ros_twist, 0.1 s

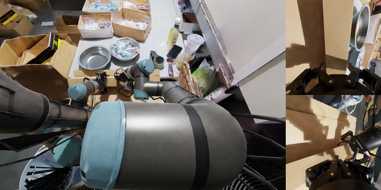R 424 41 97, 27 59 -76, 1 79 62, 0. L 443 116 56, 64 -27 -72, 74 -1 67, 88. Camera -8 -88 754, 43 -5 -90, -5 -100 3

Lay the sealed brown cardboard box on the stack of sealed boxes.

right_twist: {linear: {x: 0.000, y: 0.000, z: 0.000}, angular: {x: 0.00, y: 0.00, z: 0.00}}
right_gripper: {position: 0.000}
left_twist: {linear: {x: 0.000, y: 0.000, z: 0.000}, angular: {x: 0.00, y: 0.00, z: 0.00}}
left_gripper: {position: 0.088}
